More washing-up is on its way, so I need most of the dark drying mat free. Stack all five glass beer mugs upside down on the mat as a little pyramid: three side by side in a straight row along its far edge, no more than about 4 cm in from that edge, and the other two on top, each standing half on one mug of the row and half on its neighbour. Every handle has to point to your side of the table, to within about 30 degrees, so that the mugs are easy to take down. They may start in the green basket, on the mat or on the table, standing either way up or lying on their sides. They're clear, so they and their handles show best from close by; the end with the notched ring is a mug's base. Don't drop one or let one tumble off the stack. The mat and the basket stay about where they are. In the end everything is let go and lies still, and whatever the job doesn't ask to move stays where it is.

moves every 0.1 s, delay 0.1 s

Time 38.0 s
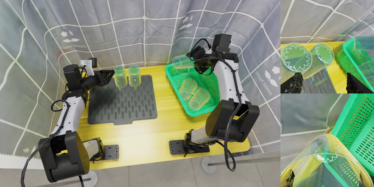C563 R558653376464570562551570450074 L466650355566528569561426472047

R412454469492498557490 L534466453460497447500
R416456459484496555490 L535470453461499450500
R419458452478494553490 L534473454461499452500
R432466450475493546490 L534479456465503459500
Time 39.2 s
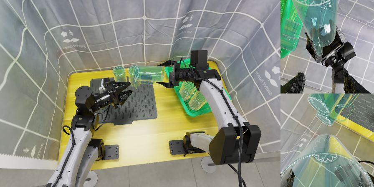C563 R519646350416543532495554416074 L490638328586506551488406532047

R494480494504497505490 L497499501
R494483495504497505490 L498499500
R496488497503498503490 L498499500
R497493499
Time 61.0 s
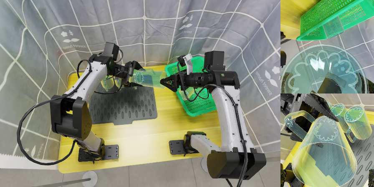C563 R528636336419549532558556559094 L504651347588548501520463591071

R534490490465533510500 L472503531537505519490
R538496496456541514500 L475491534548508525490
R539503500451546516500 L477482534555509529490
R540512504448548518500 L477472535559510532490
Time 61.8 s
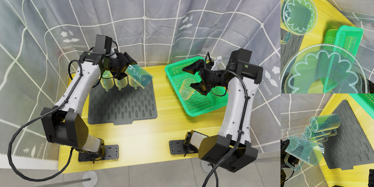C563 R552638341438564545547577456094 L490647361560570539561429535071

R545534511449553516500 L475444544562507543490
R547539512450553514500 L476445542559506546490
R547542513451553512500 L477449539557505549490
R539546509454547510500 L482470533546504545490
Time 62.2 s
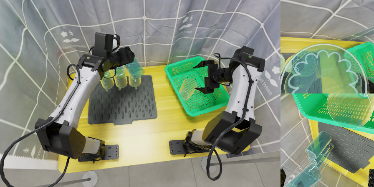C563 R566651348449578536499541409094 L484636371537561570590458488071

R531549506458541509500 L486487529537504540490
R519540502468529506500 L490499521525502528490
R511532500477520503500 L494502515517500518490
R506518497486513501500 L496493512513498509490
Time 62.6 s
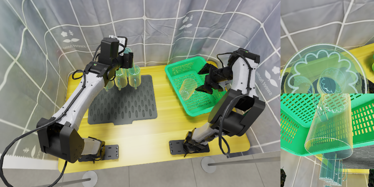C563 R572663351451584524471511405094 L482641374525557578597491476071

R503511495490508500500 L497484512512497504490
R502509493491506500500 L498479512512497501490
R501508492492504500500 L498479511511497500490
R501508492492504500500 L498481510510496500490
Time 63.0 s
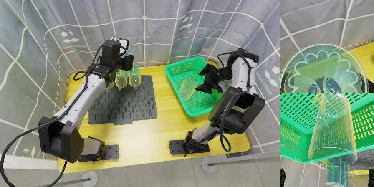C563 R574665352453585524465507407094 L482643374523556579597497474071

R501508492492504501500 L497482510509496500490
R500507492493503501500 L498483508508497500490
R499506493495502501500 L499486506507498499490
R498503494496501501500 L500490504505499499490
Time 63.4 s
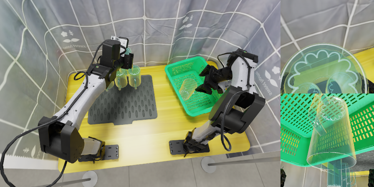C563 R574667351454586521462503407094 L481640376520552583597499476071

R498501496 L500493502503499499490
R498499497 L500496500
R499499498 L500498499
R499499499 L500499498
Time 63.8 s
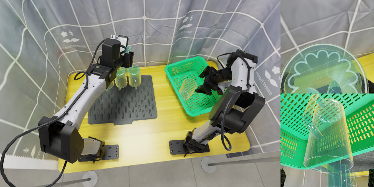C563 R574667350454587520462501408094 L481639377520549585597500477071

hold
hold
R500498501
R500498501 L501502500
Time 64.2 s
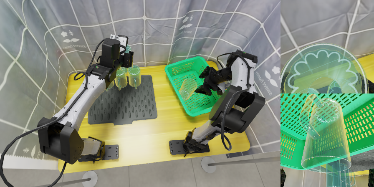C563 R574668349453586519462500408094 L481638377520548585597500477071

R501498501 L501502500
R501498501 L500502500
R500498501 L500502500
R500498502 L500502500
R500498502 L500502500
R501498501
R501498501
R500498502
R496506507503498500500 L500504500500498499490
R492514513504497500500 L500507500502497499490
R489521515503497500500 L500513499501498499490
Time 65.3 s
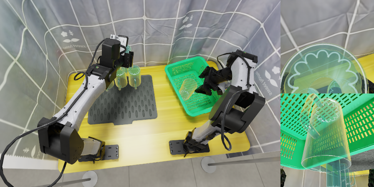C563 R574667350454587520462501407094 L481639377520549585597500478071

R486527514502497500500 L499515500500499500490
R487529511 L498509501
R488527509 L499505502
R491524508 L499502503
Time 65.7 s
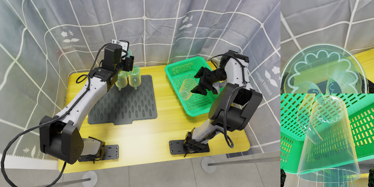C563 R570673352453587518466501406094 L481645376519552584598500478071

R492523507 L499498503
R492521505501501501500 L499498502
R490520502500500501500 L498498501
R492515502 L498498501
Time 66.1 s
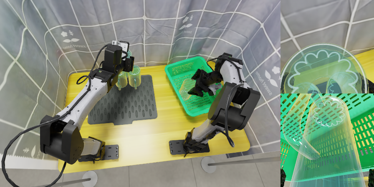C563 R567678353453587518466501406094 L481646376519550584597500478071

R494512502 L498498501
R497509502 L498498501
R497509501 L498498500
R496509500 L498498500
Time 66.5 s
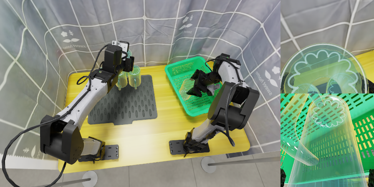C563 R567680353453587517467501406094 L481646376519549585598500478071

R496509500 L499498500
R497506500 L499498500
R498503502
R499501502
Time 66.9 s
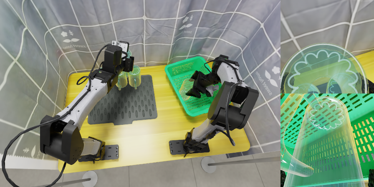C563 R566682353453587517466501406094 L481646376519549585598500478071

hold
hold
hold
hold
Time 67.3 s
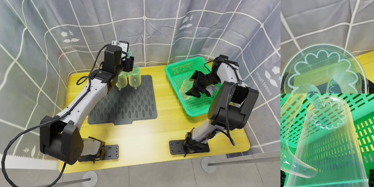C563 R566682353453586518466501406094 L481645376519549585598500478071

R499500499499500501467 L501500500499500500518
R499501499499500501467 L501501500499500500518
R499500499499500500482 L500501500499500500514
R500500499499500500488
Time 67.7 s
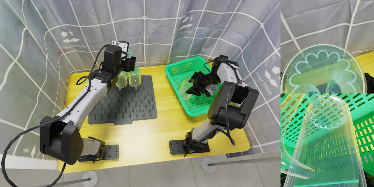C563 R566682353453586518466501406073 L481645376519549585598499478088

R502491497499499499488 L498501492497499501500
R504482495499499498488 L496500483496499502500
R513472500507491491490 L494497475495499502500
R522463506516483485490 L493498469494499502500
R523459510528469477490 L495502458485498492500
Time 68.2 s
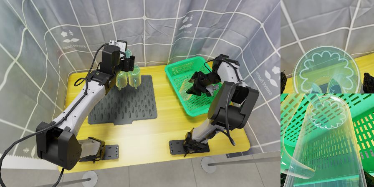C563 R566680353453587517469501405073 L480640373518546587598499480089

R519456509537459472490 L495508450476496482500
R509451507543451471490 L500509442464493469485
R501448510547447471490 L507503439457491458485
R494453511547444470490 L516499439449489452479
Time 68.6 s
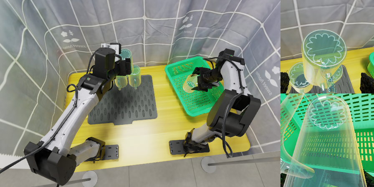C563 R568670354461588527506532406073 L479635361523553581596477487078

R488457510546443470490 L522501437443490449487
R479460509546442470490 L530502437438491450479
R474460509547441470490 L535503438433493451486
R469459507549441470490 L540501443430495453491
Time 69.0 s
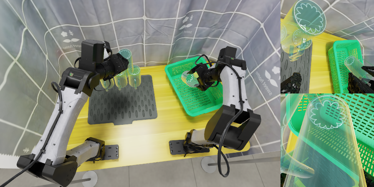C563 R564662354461584539558555440073 L483625348546562563573433514052

R466458506551441471490 L541495447428497454500
R463458503552442472490 L540493458435499461500
R461458502554443473490 L538492468442500467500
R458459498556443474490 L531499476456502477500
